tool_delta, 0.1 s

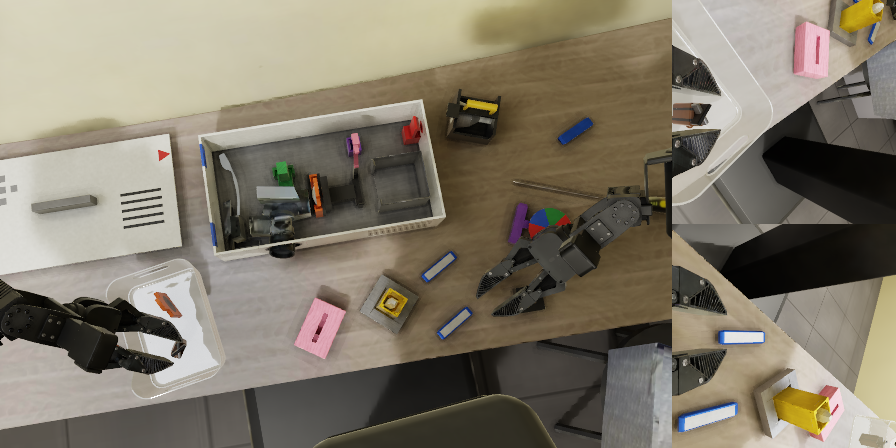R 247 951 40, -63 58 -52, -64 -1 77, 33. L -252 893 -39, 60 77 -23, -36 0 -93, 33. Camera 990, 0 99 17, 100 0 0

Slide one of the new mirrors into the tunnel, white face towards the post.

R504501520500500500499 L513500484499500499506
